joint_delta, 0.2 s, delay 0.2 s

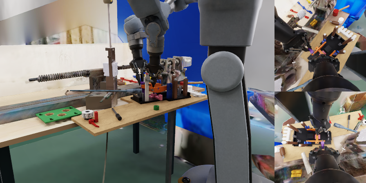R joints 21 64 -78 87 9 -2 -65, 388 -23 84, -22 14 -97, 57 82 -1, 14. L joints 139 72 -68 -118 -96 22 -22, 313 -7 76, 14 -28 -95, -98 -19 -9, 0. Camera -71 926 307, 44 -86 -25, -89 -45 0

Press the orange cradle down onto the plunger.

R500499499504501498504514 L437456490444497508514500
